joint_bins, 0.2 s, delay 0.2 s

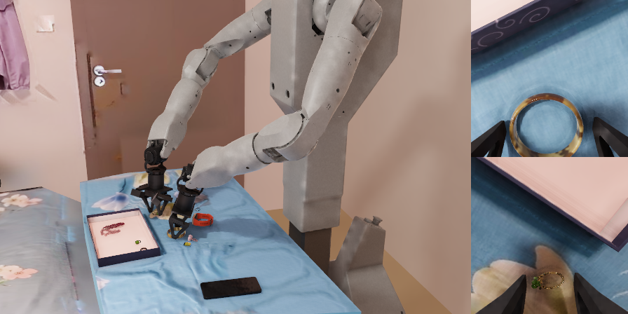R joints -50 -34 95 70 -81 -47 -14, 544 -150 13, 8 7 -99, 56 -83 -1, 42. L joints 41 28 -88 -77 91 33 -37, 510 25 16, 28 -12 -95, -40 -92 0, 76. Torso joints -132. Base. Camera 885 1667 885, -31 -89 -34, -94 33 0

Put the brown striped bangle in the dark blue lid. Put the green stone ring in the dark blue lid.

128 128 128 128 128 128 128 79 128 128 128 128 128 128 128 176 128 128 128 128
